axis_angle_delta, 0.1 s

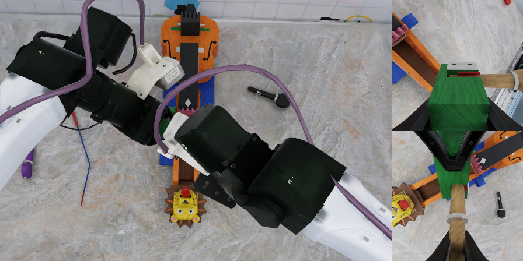R 273 -34 247, 56 18 -81, 77 -47 43, 11. L 321 41 233, 2 -65 -76, -64 -59 49, 42. Camera 1 8 841, 47 -2 -88, 1 -100 2

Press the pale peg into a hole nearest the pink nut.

right position: 0.8 1.3 -0.5; rotation: 1.00 -0.03 0.07 1.5; gripper: 0.0
left position: -0.7 -0.7 0.8; rotation: -0.84 0.19 -0.50 2.9; gripper: 0.0
